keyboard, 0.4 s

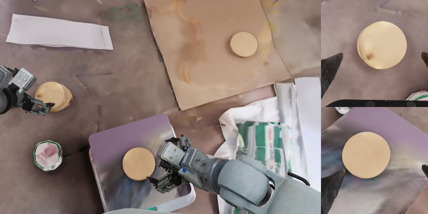R -10 1027 181, -58 76 29, 45 0 89, 101. L -335 1083 373, 27 88 38, 82 0 -57, 101. Camera 1192, 0 96 30, 100 0 0

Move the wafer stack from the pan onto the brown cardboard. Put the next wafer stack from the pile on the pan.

R> a9 r3 s12 x1
